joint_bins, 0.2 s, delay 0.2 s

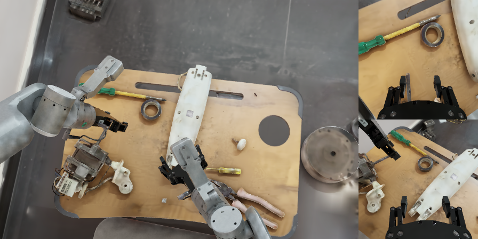R joints -14 14 -36 -108 0 37 5, 342 30 138, 59 52 -62, 66 -75 0, 60. L joints -35 51 65 -90 -85 48 16, 405 199 86, 23 -29 -93, -35 -92 20, 47. Camera 150 -12 1222, 25 5 -97, 20 -98 0

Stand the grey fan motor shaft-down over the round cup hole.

128 128 128 128 128 128 128 219 124 129 128 133 125 139 121 148
